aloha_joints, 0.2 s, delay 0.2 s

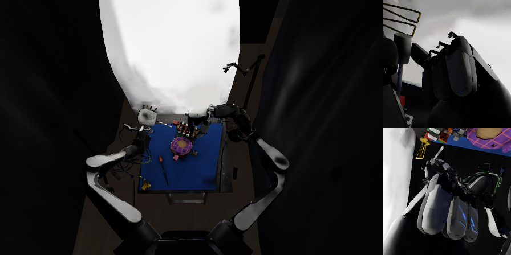R joints 5 -73 88 50 -47 -97, 451 -43 208, -67 56 -49, -68 -73 11, 26, tips 47 100 66, 49 48 71, 27 75 4, 40 74 -11, 54 71 -26. L joints 36 -71 80 -34 -53 114, 613 223 105, 52 -28 -81, 74 -33 58, 18, tips 31 -96 70, 28 -55 72, 13 -73 13, 26 -76 -3, 41 -77 -15. Camera -139 -24 1206, 53 0 -85, 0 -100 0
[0.633, -1.239, 1.405, -0.590, -0.919, 1.986, 0.19, 0.031, -0.096, 0.070, 0.028, -0.055, 0.072, 0.013, -0.073, 0.013, 0.026, -0.076, -0.003, 0.041, -0.077, -0.015, 0.092, -1.278, 1.529, 0.881, -0.827, -1.691, 0.27, 0.047, 0.100, 0.066, 0.049, 0.048, 0.071, 0.027, 0.075, 0.004, 0.040, 0.074, -0.011, 0.054, 0.071, -0.026]

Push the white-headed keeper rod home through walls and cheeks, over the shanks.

[0.625, -1.280, 1.404, -0.650, -0.975, 2.029, 0.00, 0.031, -0.096, 0.070, 0.028, -0.054, 0.072, 0.013, -0.073, 0.013, 0.026, -0.076, -0.003, 0.041, -0.077, -0.015, 0.092, -1.278, 1.529, 0.881, -0.827, -1.691, 0.32, 0.047, 0.100, 0.066, 0.049, 0.048, 0.071, 0.027, 0.075, 0.004, 0.040, 0.074, -0.011, 0.054, 0.071, -0.026]
